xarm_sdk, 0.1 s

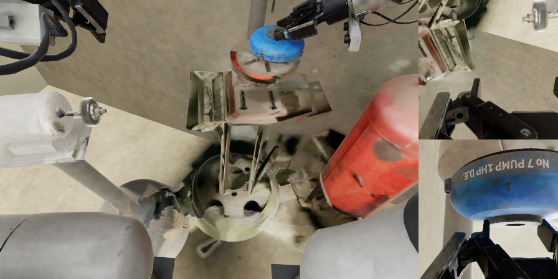R 595 -135 1132, 19 82 -54, -97 23 0, 61. L 349 267 1250, 49 1 -87, 2 100 2, 88. Camera -39 6 1472, 60 6 -80, 6 -100 -3
right.set_servo_cartesian([594.7, -135.4, 1131.8, 179.6, 57.6, -103.6])
right.set_gripper_position(594)
left.set_servo_cartesian([348.7, 266.8, 1249.9, 178.4, 29.0, 178.3])
left.set_gripper_position(850)

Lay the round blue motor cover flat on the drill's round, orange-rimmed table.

right.set_servo_cartesian([583.9, -117.5, 1138.5, 182.5, 59.0, -102.3])
right.set_gripper_position(202)
